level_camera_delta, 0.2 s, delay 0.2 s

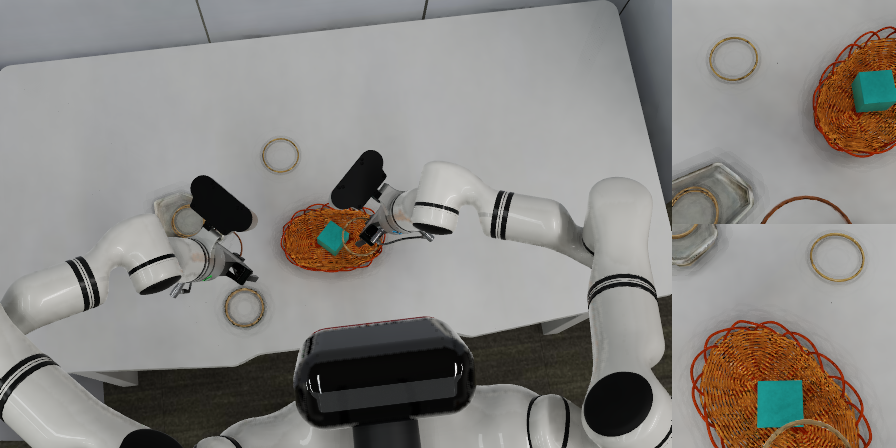R 60 1263 353, -20 96 19, 61 -3 79, 5. L -157 1204 275, 18 96 22, 79 -1 -62, 3. Camera 1366, 0 96 27, 100 0 0

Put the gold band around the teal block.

R479511504503499497495 L500500500500500500497
